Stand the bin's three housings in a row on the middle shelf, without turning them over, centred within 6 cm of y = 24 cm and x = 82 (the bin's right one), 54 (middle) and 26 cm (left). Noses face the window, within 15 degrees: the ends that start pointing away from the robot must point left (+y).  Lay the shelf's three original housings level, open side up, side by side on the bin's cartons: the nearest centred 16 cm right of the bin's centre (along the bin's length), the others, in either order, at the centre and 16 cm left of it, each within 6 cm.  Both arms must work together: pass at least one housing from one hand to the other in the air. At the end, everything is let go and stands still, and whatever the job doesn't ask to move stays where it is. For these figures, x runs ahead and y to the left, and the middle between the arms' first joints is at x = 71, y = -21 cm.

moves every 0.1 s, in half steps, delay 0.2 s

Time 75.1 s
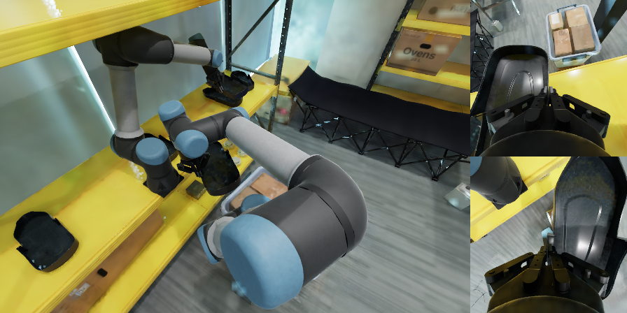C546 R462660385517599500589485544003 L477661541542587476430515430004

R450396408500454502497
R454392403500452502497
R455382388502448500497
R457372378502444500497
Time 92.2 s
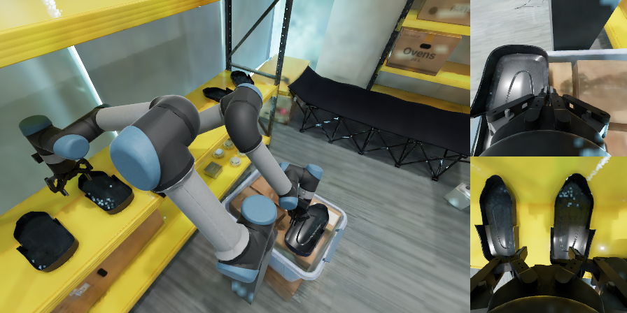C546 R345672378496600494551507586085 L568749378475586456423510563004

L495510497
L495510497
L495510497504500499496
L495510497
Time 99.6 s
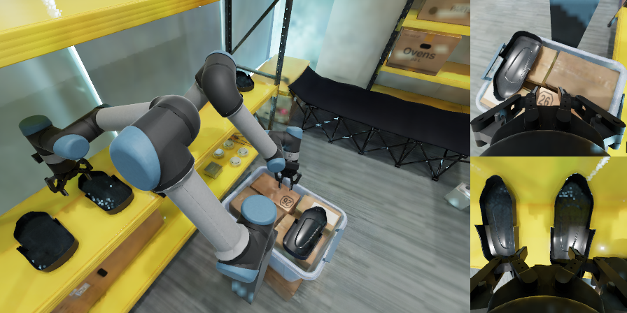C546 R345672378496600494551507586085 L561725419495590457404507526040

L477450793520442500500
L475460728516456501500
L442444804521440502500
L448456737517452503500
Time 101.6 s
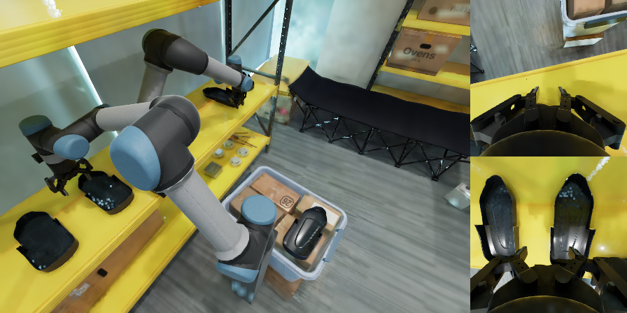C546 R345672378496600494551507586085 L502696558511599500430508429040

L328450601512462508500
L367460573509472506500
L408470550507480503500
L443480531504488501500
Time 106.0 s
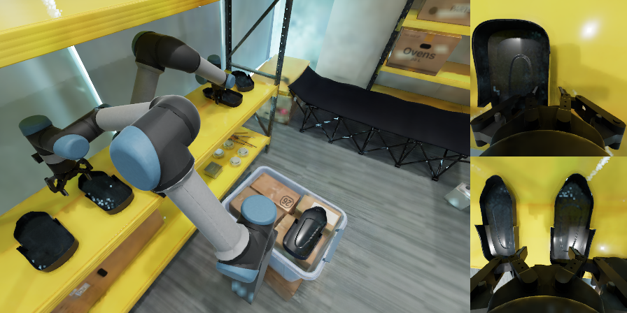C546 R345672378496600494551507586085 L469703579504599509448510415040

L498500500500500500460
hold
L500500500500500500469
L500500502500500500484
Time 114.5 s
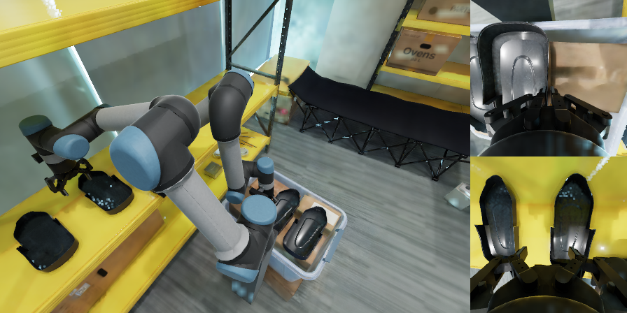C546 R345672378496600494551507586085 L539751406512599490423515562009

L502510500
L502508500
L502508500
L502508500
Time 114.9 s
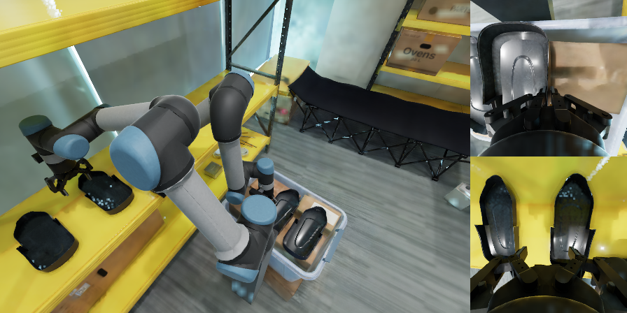C546 R345672378496600494551507586085 L539753406511599490423515562009

L502508500
L502508500
L502508500
L502508500
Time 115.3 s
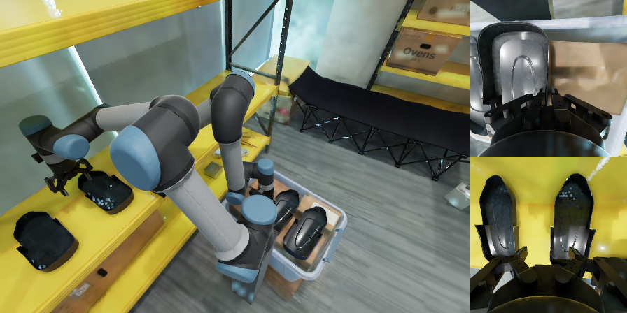C546 R345672378496600494551507586085 L539754406511599490423515562009

L502508500
L502508500
L502508500
L502508500
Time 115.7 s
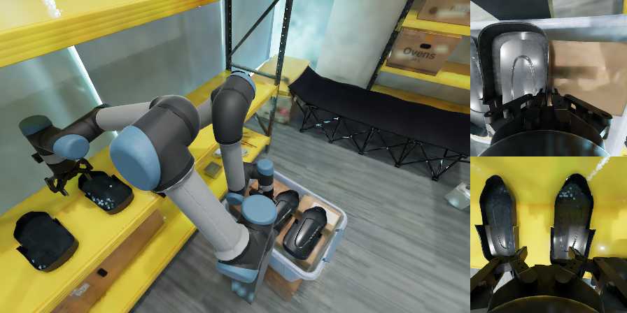C546 R345672378496600494551507586085 L539754406511599490423515562009

L502508500
L502508500
L502508500
L502510500
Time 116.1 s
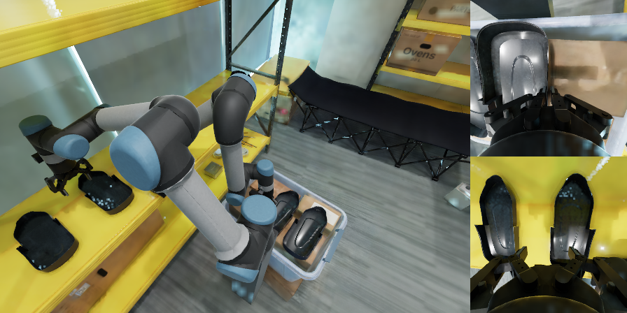C546 R345672378496600494551507586085 L539755406511599490423515562009

L500500500
L500500500
hold
hold
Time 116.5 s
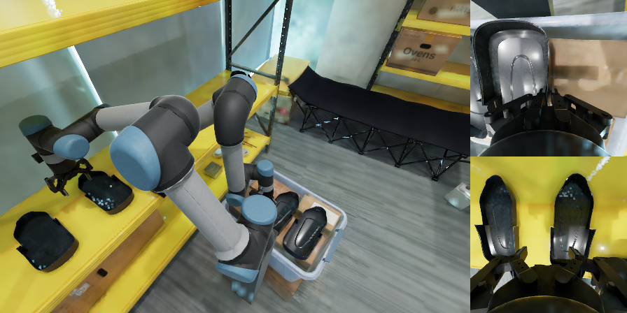C546 R345672378496600494551507586085 L539756406511599490423515562009

L500498500500500500531
L500498500500500500531
L500498500500500500531
L500498500500500500531
L500498500500500500525
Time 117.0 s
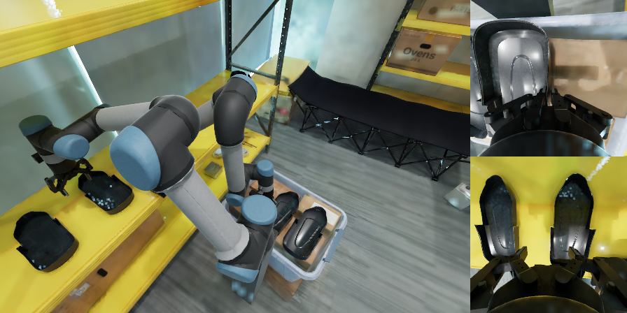C546 R345672378496600494551507586085 L539756406511599490423515562012

L500498500500500500511
hold
hold
hold
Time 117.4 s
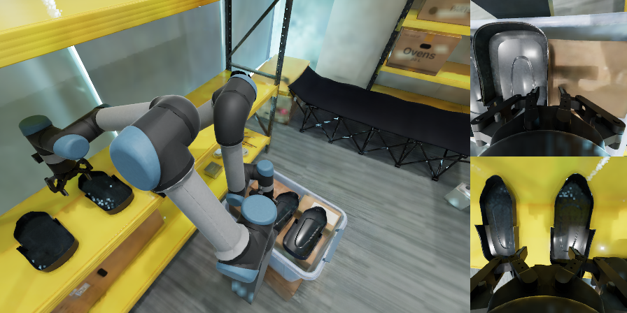C546 R345672378496600494551507586085 L539756406511599490423515562040

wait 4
L500476500
L500450500
L502414520500496500500
L501388540500492500500
L501380573500484500500
L500380600500478500500
L496388621500474500500
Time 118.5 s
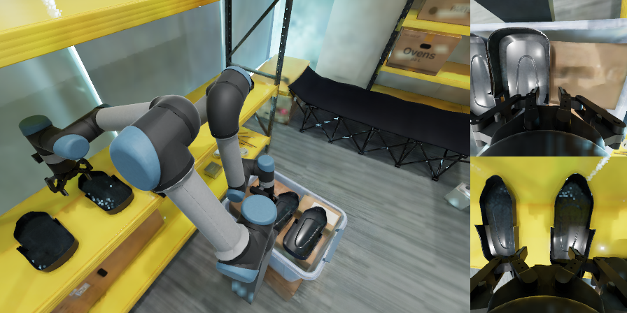C546 R345672378496600494551507586085 L539747407511599490422515561040

L492394634500472500500
L488398643500470500500
L482402646500468500500
L476404647500468500500
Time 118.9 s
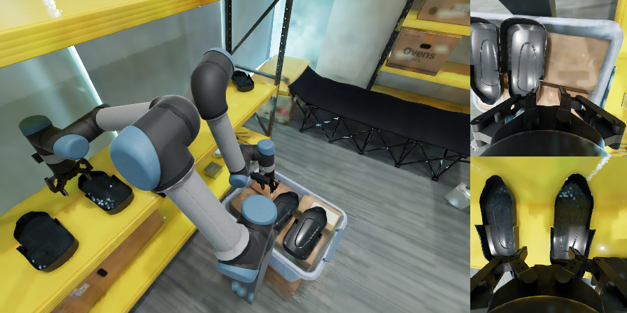C546 R345672378496600494551507586085 L539733421512599491416515553040

L472404646500468500500
L466404645500468500500
L464404645500468500500
L460402644500468500500
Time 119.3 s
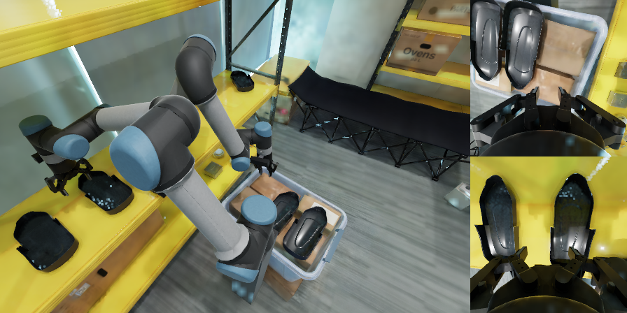C546 R345672378496600494551507586085 L537722438513599493410515541040

L455402643500468500500
L465426608500476500500
L477448573500484500500
L487470541500490500500
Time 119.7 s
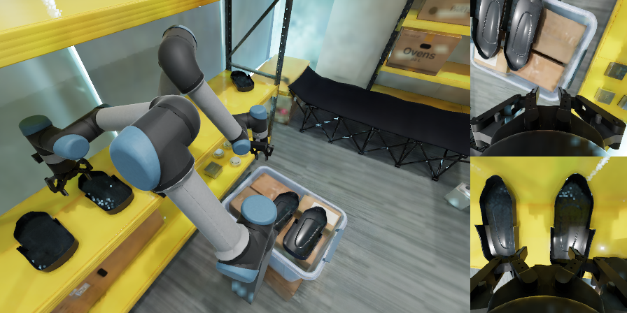C546 R345672378496600494551507586085 L532710455514599495405515529040

L496484521
L500492510
L501494506
L503496504
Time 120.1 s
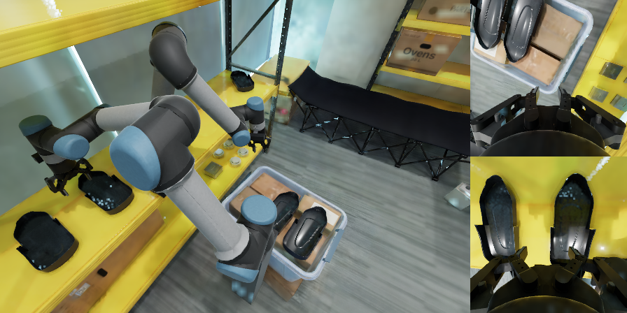C546 R345672378496600494551507586085 L530706462514599496404514524040

hold
hold
hold
hold
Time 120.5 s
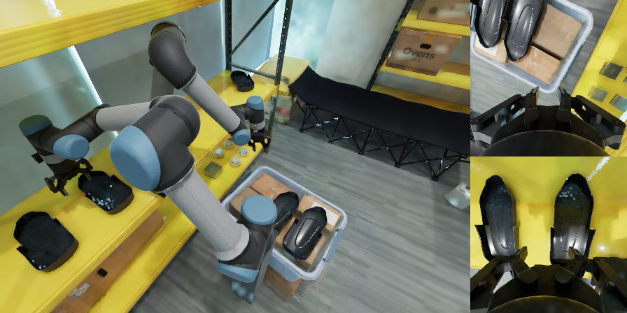C546 R345672378496600494551507586085 L530705462514599496404515524040

hold
L503502504
L513500516502500498500
L530496539502496498500
L549492568504494497500
L568488603506490497500
L581484640508486499500
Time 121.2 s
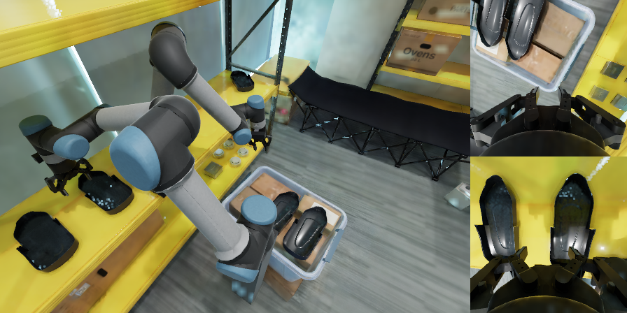C546 R345672378496600494551507586085 L532704464515599496404516523040

L591480674510482498500
L594478710512480498500
L590474744514478497500
L565482697510482500500
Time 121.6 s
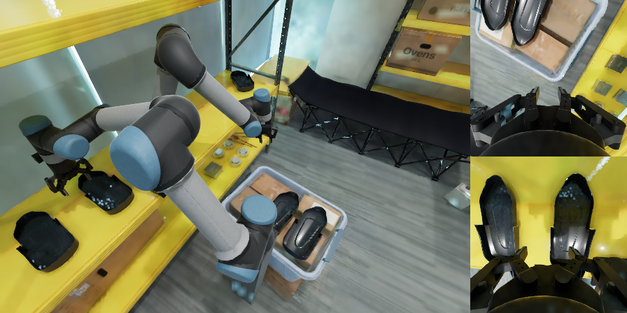C546 R345672378496600494551507586085 L541702479517599500403516518040

L555480720512480500500
L542480747512478500500
L529486700510482500500
L517484735513480502500
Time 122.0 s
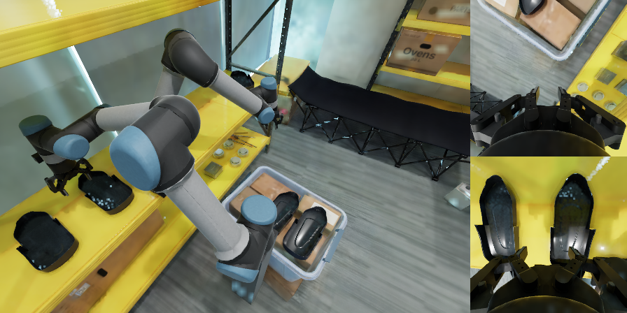C546 R345672378496600494551507586085 L551698505518598506402517510040

L498482765513478502500
L493486715511482502500
L473484749513480502500
L449482772513478504500
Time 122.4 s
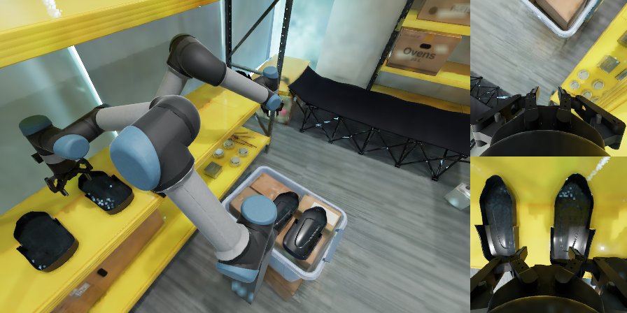C546 R345672378496600494551507586085 L554695533517598513401517503040

L451488721511482504500
L427488745513478504500
L401488758513476506500
L414492707511482504500
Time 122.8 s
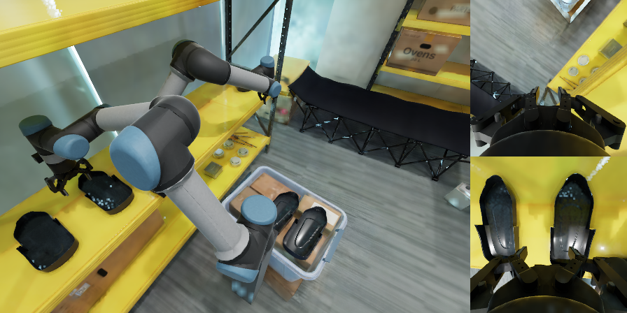C546 R345672378496600494551507586085 L551692563515597519401517495040

L389490724511480504500
L365490728511478506500
L387496680507482505500
L364496688509480506500
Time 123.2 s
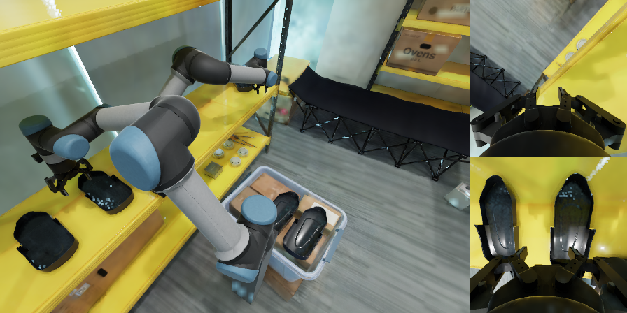C546 R345672378496600494551507586085 L540690590512596526402516487040

L349496685509480506500
L329496688509480506500
L320496680510480508500
L322498661507480507500
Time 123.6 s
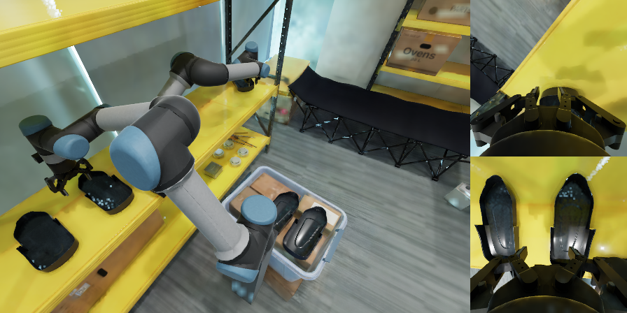C546 R345672378496600494551507586085 L525688614508595531403515480040

L340500633507484507500
L365504604505486505500
L399506572503490506500
L433508545501494504500
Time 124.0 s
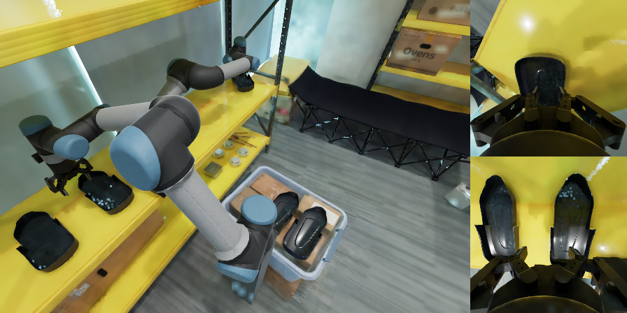C546 R345672378496600494551507586085 L505686634503594535405514472040

L460510526
L478512512
L489512506
L494512501
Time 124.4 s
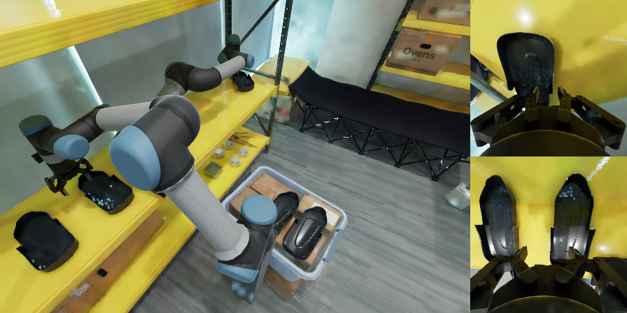C546 R345672378496600494551507586085 L495685641501593536406513469040

L496512501
L496512501
L498510500
L498506500
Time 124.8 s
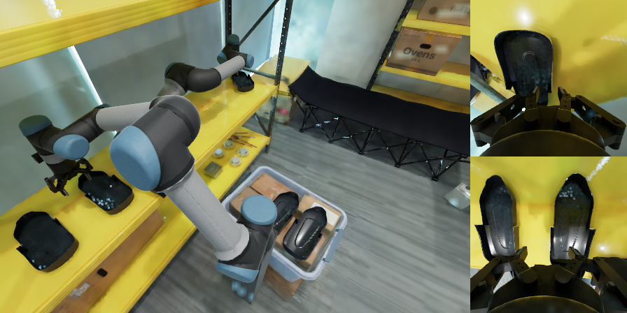C546 R345672378496600494551507586085 L494686641501593536406512469040

hold
hold
hold
hold
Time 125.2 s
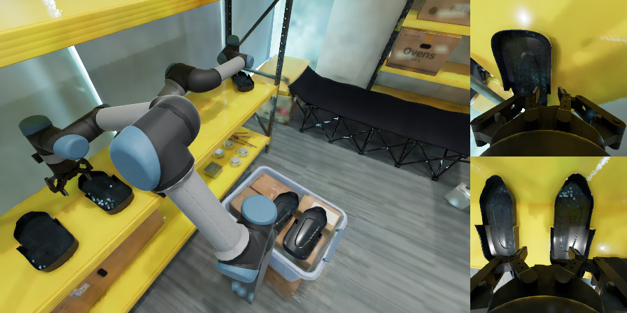C546 R345672378496600494551507586085 L494687641500594535406512469040

L500530510
L495594529502498500500
L493626540
L492612534
L495580525
L497546515
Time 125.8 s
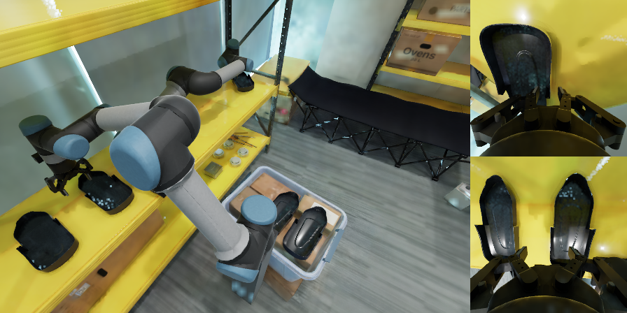C546 R345672378496600494551507586085 L494695644500593536406512469040

L498522509
L499510504
L500504502
hold
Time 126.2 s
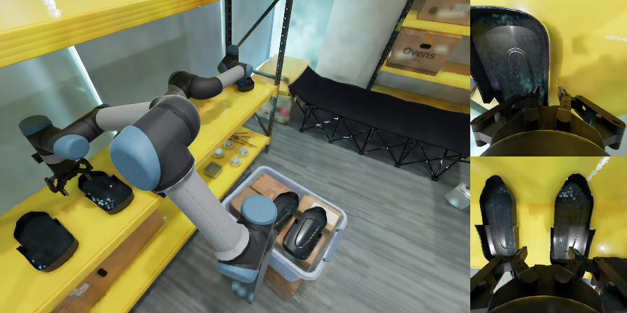C546 R345672378496600494551507586085 L493703646500593536406512468040

hold
hold
hold
L500498500500498500460
L500498500500498500460
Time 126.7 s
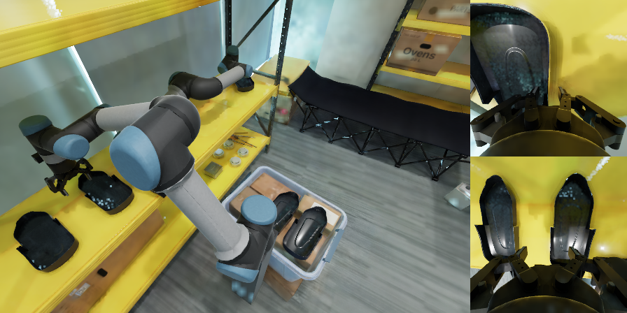C546 R345672378496600494551507586085 L493703646500593536406512469040

L500498500500498500460
hold
L500500498500500500469
L500502498500500500484
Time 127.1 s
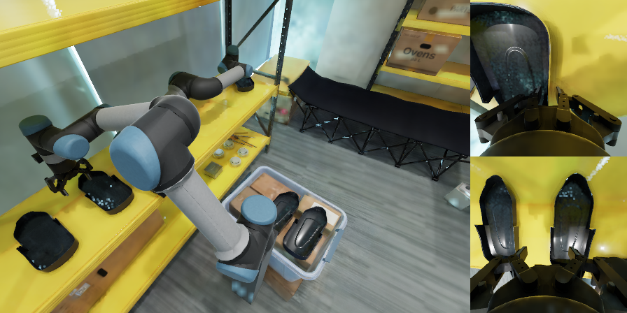C546 R345672378496600494551507586085 L493703646500593536406512468024

L502502498500500500493
L502500498500500500493
L502498500500500500493
hold
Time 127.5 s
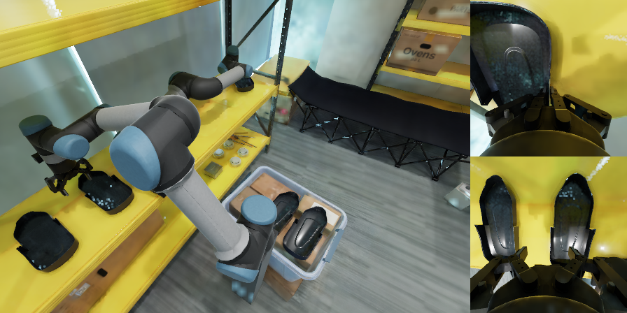C546 R345672378496600494551507586085 L493703646500593536406512468007

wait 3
L500472500
L500448500
L492418489502490500493
L482394481502478500493
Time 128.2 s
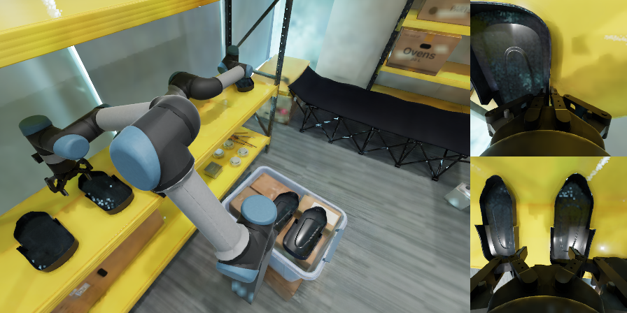C546 R345672378496600494551507586085 L493703646499593536406512468007

L472392469502466500494
L464400460502456500494
L459414455502450500494
L458426451502448500494
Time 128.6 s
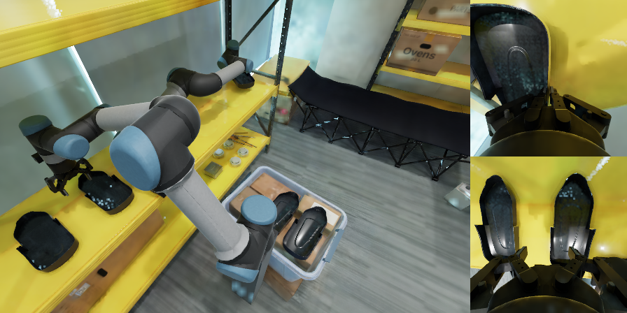C546 R345672378496600494551507586085 L491693644497593536409512461006

L456436449502446500494
L456442447502446500494
L456446447502444500494
L455448445502444500494
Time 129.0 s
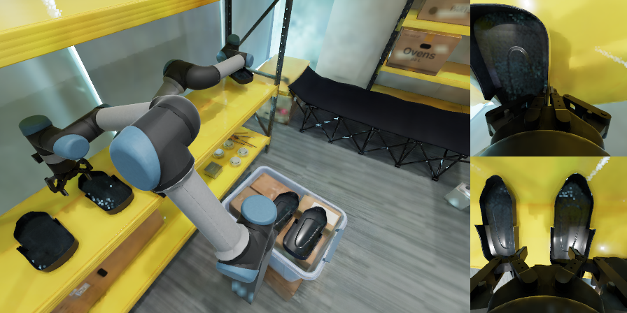C546 R345672378496600494551507586085 L487684638489593535419512443006

L457450445502444500494
L457450445502444500494
L468460459500458500494
L476472472500472500494
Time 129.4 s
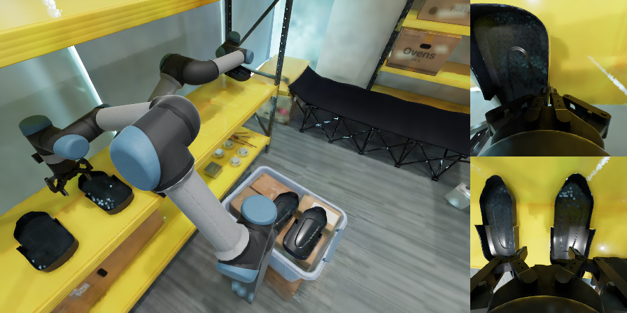C546 R345672378496600494551507586085 L482679632481593532434512425006

L485480484500484500494
L493488493500492500494
L495490497
L498492498
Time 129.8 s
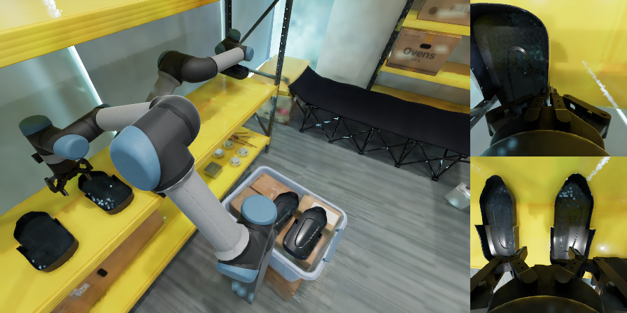C546 R345672378496600494551507586085 L479675628477593528446512417006

L498492500
L498492502
L498496502
hold
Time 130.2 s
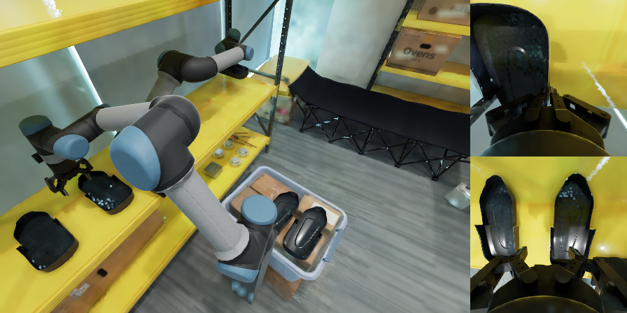C546 R345672378496600494551507586085 L478675627477593528447512416006

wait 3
L504500497
L512500488500504500494
L525500473500510500494
L544500453500516500494
L561498432500524500494
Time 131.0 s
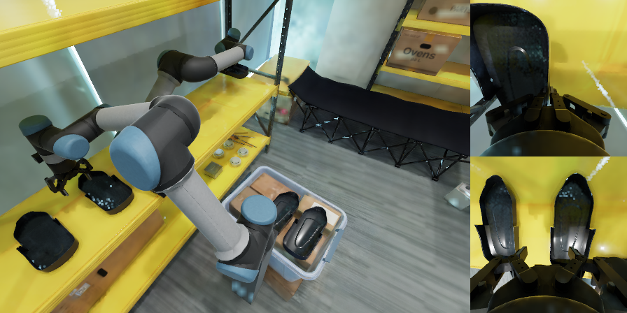C546 R345672378496600494551507586085 L478674627477593529446512417006

L576500407498532498494
L586500384498538498494
L590502359498544498494
L590504337498548498494
